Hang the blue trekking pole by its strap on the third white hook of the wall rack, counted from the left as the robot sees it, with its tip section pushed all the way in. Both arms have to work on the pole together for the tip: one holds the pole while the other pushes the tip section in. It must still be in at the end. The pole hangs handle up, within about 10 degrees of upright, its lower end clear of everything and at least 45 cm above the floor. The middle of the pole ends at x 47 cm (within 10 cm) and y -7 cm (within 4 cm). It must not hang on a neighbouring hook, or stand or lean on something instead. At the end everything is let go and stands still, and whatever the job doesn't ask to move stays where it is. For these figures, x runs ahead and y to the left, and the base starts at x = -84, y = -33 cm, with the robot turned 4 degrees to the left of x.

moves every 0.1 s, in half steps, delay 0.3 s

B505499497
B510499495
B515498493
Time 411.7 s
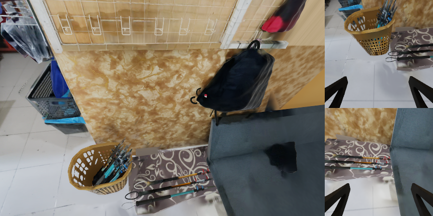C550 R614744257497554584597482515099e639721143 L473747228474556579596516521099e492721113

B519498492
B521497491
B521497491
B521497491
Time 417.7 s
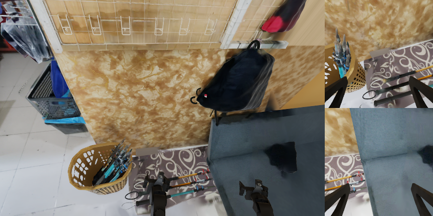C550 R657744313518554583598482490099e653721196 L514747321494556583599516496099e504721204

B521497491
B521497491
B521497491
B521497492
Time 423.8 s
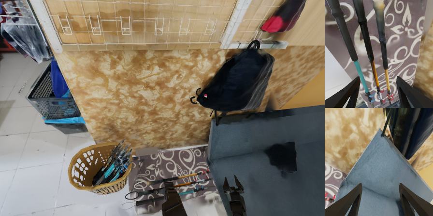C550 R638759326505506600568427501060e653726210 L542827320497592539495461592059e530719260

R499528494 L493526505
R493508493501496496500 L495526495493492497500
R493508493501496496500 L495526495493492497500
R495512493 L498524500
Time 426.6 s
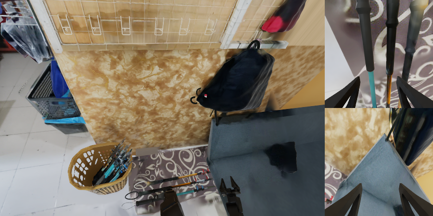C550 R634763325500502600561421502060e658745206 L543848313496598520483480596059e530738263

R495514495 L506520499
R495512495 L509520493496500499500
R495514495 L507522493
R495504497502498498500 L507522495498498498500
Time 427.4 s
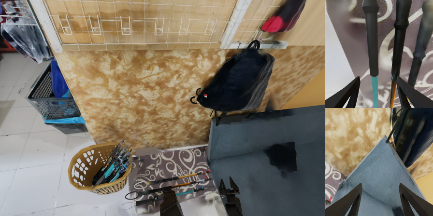C550 R633764324498501600559419502060e660750205 L542854311496599516481484597059e530743263

R497510496501498496500 L512522498
R495512497 L512522500498498498500
R495514497500498498500 L512524496495498497500
R495512497 L512518496
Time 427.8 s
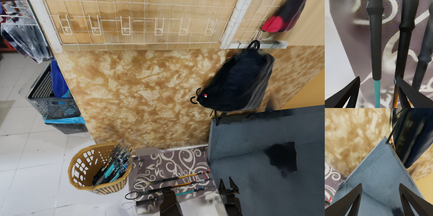C550 R632764324498500600558419501060e660753205 L542857310495599513480486597059e530746263

R498510498 L508512501
R500510498 L504508501
R500506498 L504504499
R500504498 L504502501
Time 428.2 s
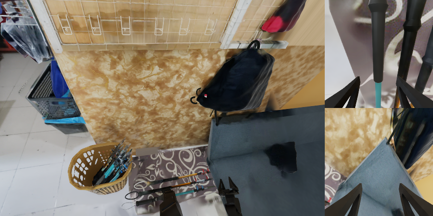C550 R631765324497500600557418501060e661755205 L543859310496599511479488597059e530748263

R500504498 L506504499
R500504498 L506504499
R500504498 L506504499
L504504499
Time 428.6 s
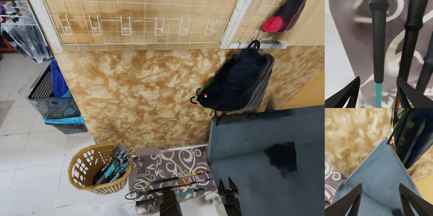C550 R631765324497500600557418501060e661756205 L543860310496599510479489597059e530749263

hold
hold
hold
hold
hold
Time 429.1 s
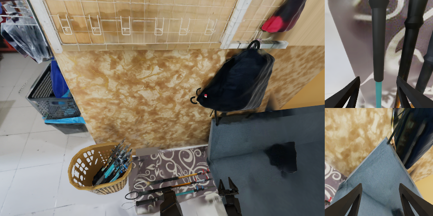C550 R631765324497500600557418502060e661756205 L544859310496599511479489597059e531749263

L501506504500500502491
L501512504500500502491
L502518502500500500494
R500506500 L502522500
R500504500 L500524498
L500522502
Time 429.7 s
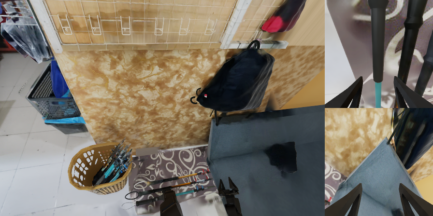C550 R631765324497500600557418502060e662757205 L544860310496599511479489597050e531750263

L500522502
L500522502
L500522502
L500524502
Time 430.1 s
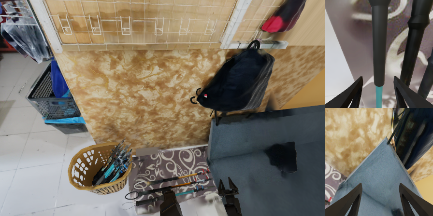C550 R631765324497500600557418502060e662759205 L544863310496599511479489597050e531753263

L499520504
L501520504
L499520506
L499520504e507526495
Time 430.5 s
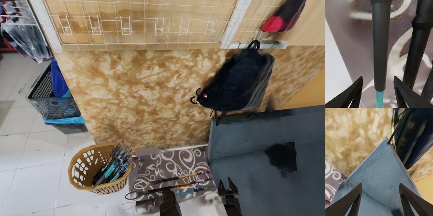C550 R631765324497500600557418502060e663762205 L544866310496599510479489597050e531756263

L499524504e507526493
L497520507
L498522500
R500504500e511518505 L498524498
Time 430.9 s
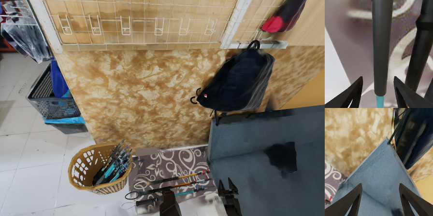C550 R631766323497500600557418502060e664765205 L544868311496599510479489597050e531759263

L495524497
L497524496
R495496505 L497522496
R495494505 L497516496498502502460
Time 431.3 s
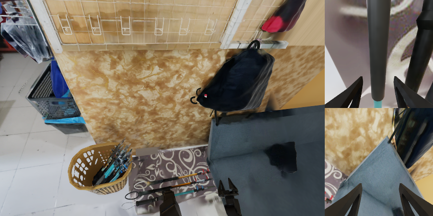C550 R632767323497501600557418502060e665768205 L544871312496599511478489597050e532762263

R499494504 L497512496500502502460
L497506496500502500464e503508493
L497504496498502500476e503508493
L500504498500498500476
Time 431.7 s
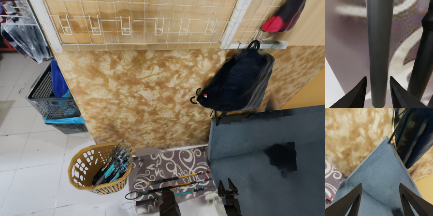C550 R631766323497500600557418502060e666770205 L544874312496599511479488597031e532764263

L500504498500498500476
L481488495500500502490
L466470501505502503490
L441436510518500512490
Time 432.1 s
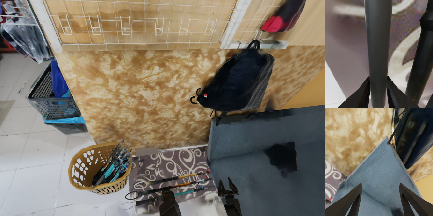C550 R631766323497500600557418502060e666770206 L544874312496599511479488597025e534766260

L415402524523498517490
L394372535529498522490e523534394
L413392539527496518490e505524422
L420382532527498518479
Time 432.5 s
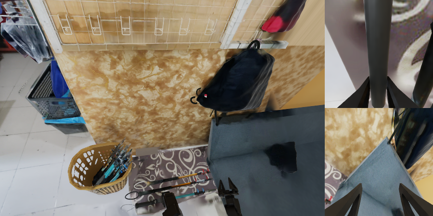C550 R631766323497500600557418502060e666770206 L542871307498600509481491598025e541770250

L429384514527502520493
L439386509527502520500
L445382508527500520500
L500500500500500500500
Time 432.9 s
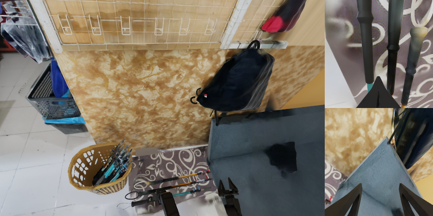C550 R631766323497500600557418502060e666770206 L528852311488597522482476595000e543774237

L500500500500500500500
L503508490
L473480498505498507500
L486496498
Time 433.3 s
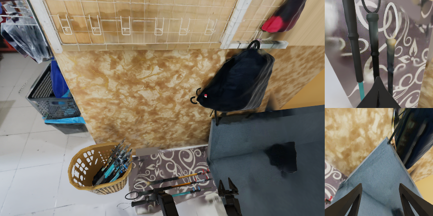C550 R631766323497500600557418502060e666770206 L524840312483593532485465593000e544775228

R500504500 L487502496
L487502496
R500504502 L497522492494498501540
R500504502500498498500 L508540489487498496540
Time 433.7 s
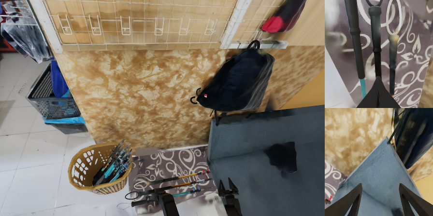C550 R631766323497500600557418502060e666770206 L524839313484593532485465593000e544775229

R498504502 L524564486482498488540
R500506502 L529564492482496488532
R498506502 L523558495482496490519
R498504502 L512536496489498494509e475502522
R498504502 L503530495491498495500e470502516
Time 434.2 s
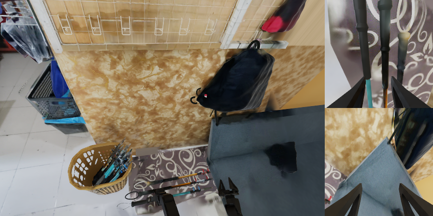C550 R632766324497500600556417502060e667769206 L527846310486596525483473595046e544774231

R498506500 L489528495492502501500
R498506502 L499534492492500497500
R500506502 L508528497493498495500
R500504502 L503518504495498497500
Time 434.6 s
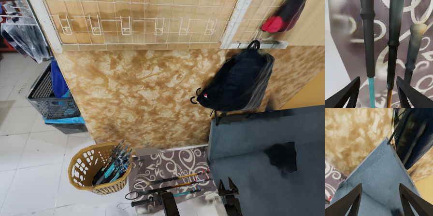C550 R632765324496500600556417502060e667769206 L531852310491598519481480596058e542774236

L496516503495498497500
L496518501495498497500
L496518503496498499500
L498516502496498499500e476500518
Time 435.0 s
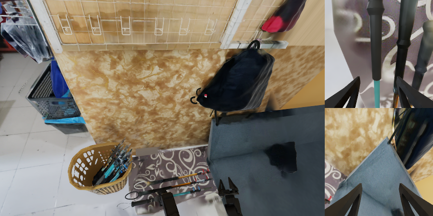C550 R632766324497501600556417502060e667769206 L533857308493599514481485597058e541774238

L496510503e477502511
L482506501
L486504500
L490506499
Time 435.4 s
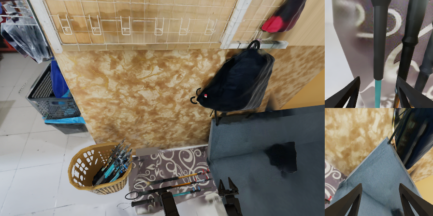C550 R632766324496501600556417502060e667769206 L535859308496599512478487597058e540773240

L490504499
L490504499
L490502501
R500504500 L494502503
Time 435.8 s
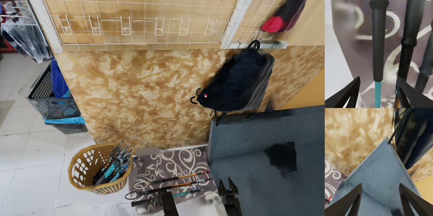C550 R632766324496501600556417502060e667769206 L535859308495599512479487597058e539773241

hold
hold
hold
hold
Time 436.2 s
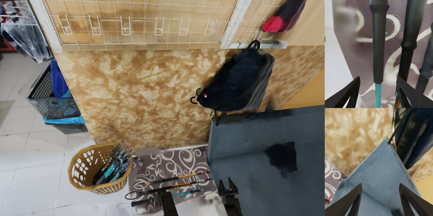C550 R632766324496501600556417502060e667769206 L534860308495599511479488597058e538773241

hold
L502526502500500498492
L507544505499502496492
L508552497495502495494
L509536491493500497500
L510532486493500497500
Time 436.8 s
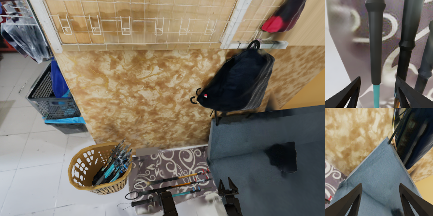C550 R632766324496501600556417503060e667769206 L533862310494599513480486597054e537773243

L511530494
L506530497
L503526495
L505522493
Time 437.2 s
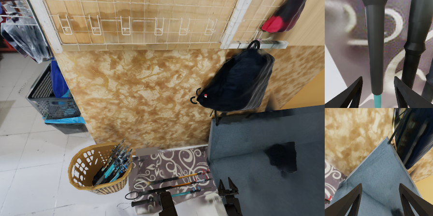C550 R632766324496501600556417503060e667769206 L534868310495599512482488598050e534771248

L509522491
L507522493
L505522495
L505516493
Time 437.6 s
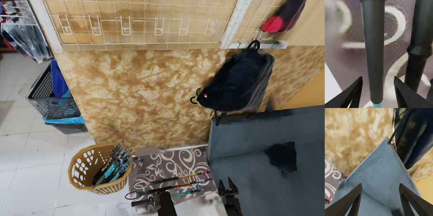C550 R632766324496501600556417503060e667769206 L534871310495599511482488598050e531769254

L508510489495498495460
L510508488497498496460
L507506491500498498463
L505504495500498498476
